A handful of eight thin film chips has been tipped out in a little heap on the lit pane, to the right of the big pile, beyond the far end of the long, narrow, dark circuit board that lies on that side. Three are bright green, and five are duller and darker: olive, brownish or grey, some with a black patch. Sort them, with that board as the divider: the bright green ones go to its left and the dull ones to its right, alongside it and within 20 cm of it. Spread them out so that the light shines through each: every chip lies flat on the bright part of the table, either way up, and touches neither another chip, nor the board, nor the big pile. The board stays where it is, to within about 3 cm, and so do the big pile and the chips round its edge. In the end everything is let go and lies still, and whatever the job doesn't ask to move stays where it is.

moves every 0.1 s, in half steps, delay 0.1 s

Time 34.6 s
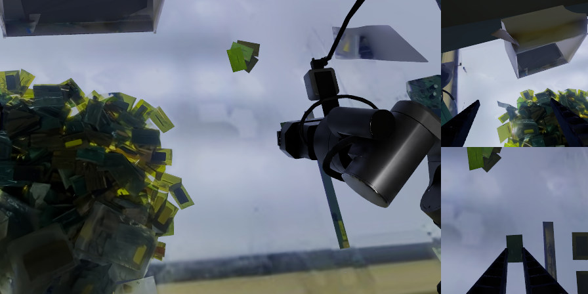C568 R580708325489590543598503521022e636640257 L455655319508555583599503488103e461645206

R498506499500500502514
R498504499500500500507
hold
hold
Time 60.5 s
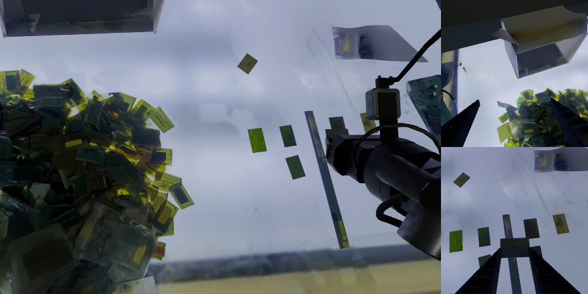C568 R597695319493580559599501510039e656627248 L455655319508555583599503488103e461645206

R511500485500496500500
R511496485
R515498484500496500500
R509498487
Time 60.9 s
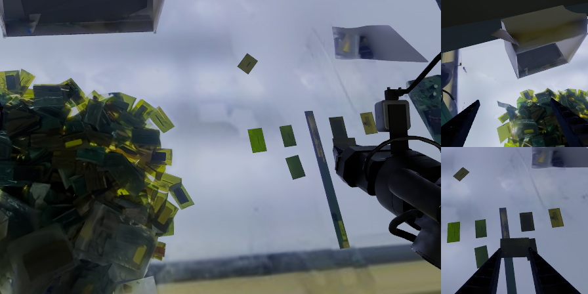C568 R599694316492580559599501513039e659625244 L455655319508555583599503488103e461645206

R508498490
R506498492502498500500
R509498494
R508500492502498500500
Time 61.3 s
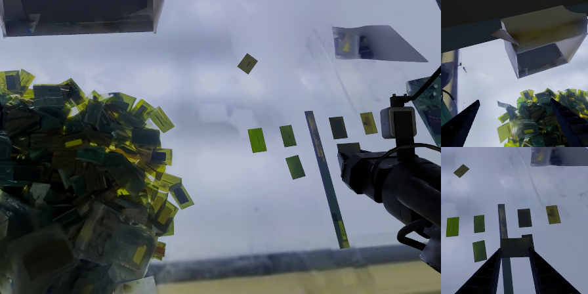C568 R601694314491580559599500514039e661623243 L455655319508555583599503488103e461645206

R506498492
R503500495
hold
hold
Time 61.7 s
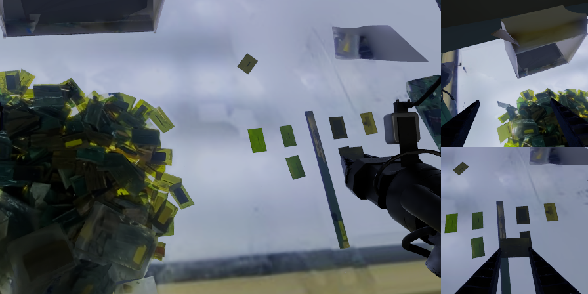C568 R602694313490579560599500515039e663621239 L455655319508555583599503488103e461645206

hold
R515512484500496500500
R529524468502494500500
R537538458501494498500
R534546455500494500500
R530540464
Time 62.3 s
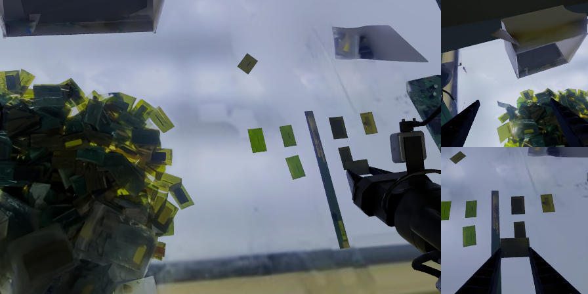C568 R608701306487578561598500520039e666619233 L455655319508555583599503488103e461645206

R523540474498498499500
R515542484502494500500
R509534486
R506522490
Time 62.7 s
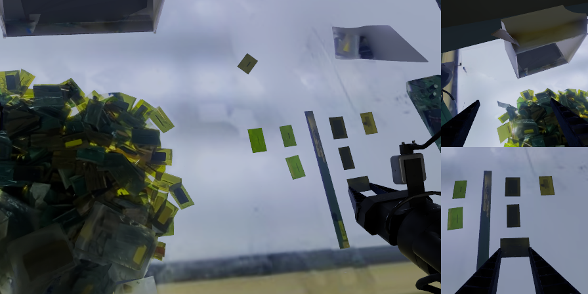C568 R610707303486578561598500522039e666618229 L455655319508555583599503488103e461645206

R500508498498500500514
R501504498498500499510
R500500500500500498505
hold
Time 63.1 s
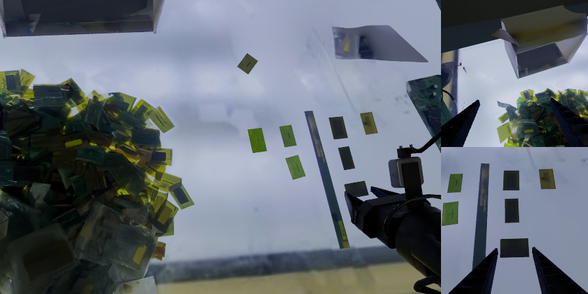C568 R611708303487578561598500522050e666619229 L455655319508555583599503488103e461645206

hold
hold
R495490505
R490478511
R476470530498488499500
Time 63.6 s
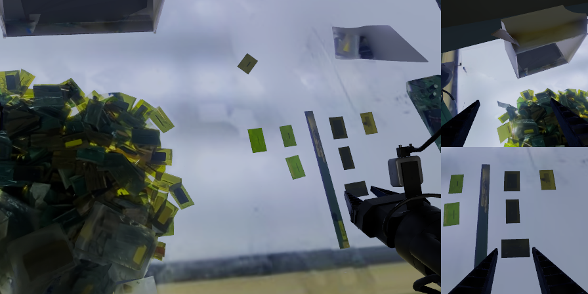C568 R609706304486579559597500523050e666618232 L455655319508555583599503488103e461645206

R462468546495476497500
R474478537500482498500e498492542
R476490537500486498494e490504535
R464492546495484497494
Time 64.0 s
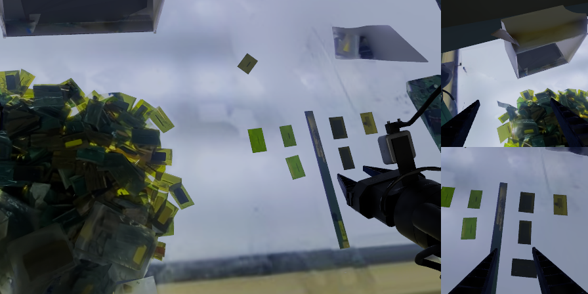C568 R603703310480581555594499535047e665617241 L455655319508555583599503488103e461645206

R455486562497482497493
R471492540500490498495
R472496538500490498500
R463500544495484497500
